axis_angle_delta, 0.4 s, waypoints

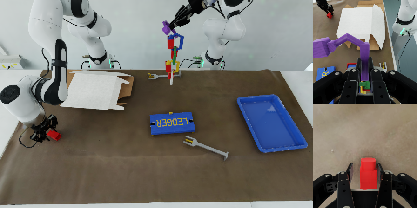R 623 -544 21, -2 -4 -100, -90 43 0, 48. L 282 50 407, 6 -71 -71, -99 3 -11, 14. Camera 1041 -46 876, -58 3 -82, 2 100 2

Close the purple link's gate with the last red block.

right position: -0.4 0.7 -0.3; rotation: 0.87 -0.44 0.22 2.3; gripper: 4.8
left position: 0.0 0.0 0.0; rotation: -0.18 0.84 0.51 0.2; gripper: 0.0
